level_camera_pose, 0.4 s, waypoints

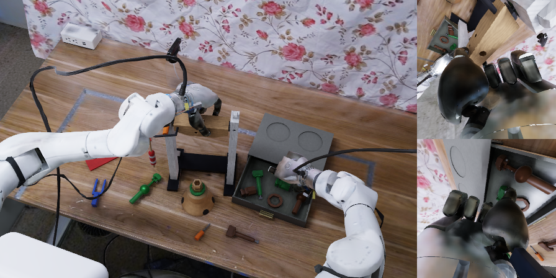R 243 1251 700, 12 97 23, 64 10 -76, 56, tips -4 -138 242, -3 -208 242, 9 -149 145, 31 -152 138, 49 -153 126. L 4 1011 733, 20 98 -4, 27 -1 96, 41, tips -35 147 228, -35 200 226, -17 159 128, 3 162 122, 21 171 111. Camera 1311, 0 83 56, 100 0 0
R561813425512597523564510424056t500500500i500500500m500500500r500500500l500500500 L501753433520598496527499596041t500500500i500500500m500500500r500500500l500500500

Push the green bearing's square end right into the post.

R560812424499599514523514404058t500499500 L501753433519598496527499596027
